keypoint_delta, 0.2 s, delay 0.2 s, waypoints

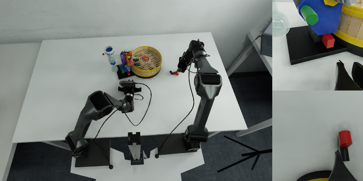R 271 848 605, -18 98 7, -23 3 -97, 35. L -49 890 528, 6 33 94, 100 -1 -6, 15. Camera 924, -1 89 46, 100 1 0

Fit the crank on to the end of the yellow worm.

R498507502508503496503500488 L501501500503499501494499501
